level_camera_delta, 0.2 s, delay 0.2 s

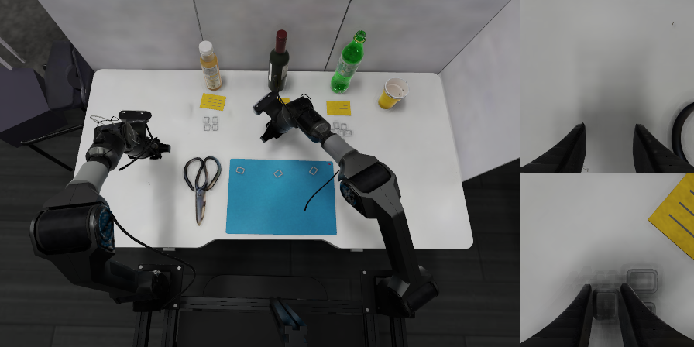R 52 887 433, -24 94 25, 72 1 69, 18. L -299 819 325, 2 97 23, 100 -1 -3, 33. Camera 912, 1 95 30, 100 -1 0

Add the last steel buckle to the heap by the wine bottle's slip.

R505509501500501500489 L500500500500500500501
